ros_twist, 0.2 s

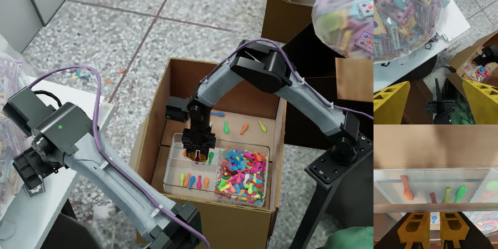R 321 -64 -146, -14 15 -98, -75 -66 0, 12. L 277 349 303, 46 -2 -89, 0 -100 2, 93. Camera -279 463 1094, 47 -38 -80, -63 -78 0

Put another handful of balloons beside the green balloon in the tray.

right_twist: {linear: {x: 0.002, y: 0.000, z: 0.002}, angular: {x: -0.02, y: 0.01, z: 0.03}}
right_gripper: {position: 0.000}
left_twist: {linear: {x: 0.000, y: 0.000, z: 0.000}, angular: {x: 0.00, y: 0.00, z: 0.00}}
left_gripper: {position: 0.093}
